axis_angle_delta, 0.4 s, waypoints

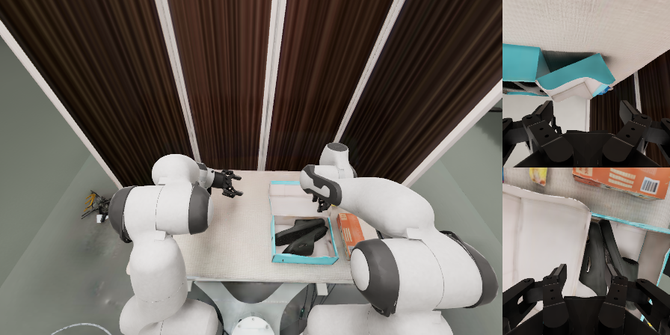R 473 -242 206, -11 -4 -99, -97 -24 11, 49. L 567 112 176, 15 -86 -49, 98 19 -2, 85. Camera -61 52 1060, 65 1 -76, 6 -100 3

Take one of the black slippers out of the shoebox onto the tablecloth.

right position: -4.8 6.0 -0.5; rotation: -0.21 0.59 0.78 3.1; gripper: 5.0
left position: 1.1 4.2 -0.1; rotation: 0.28 -0.76 -0.59 25.9
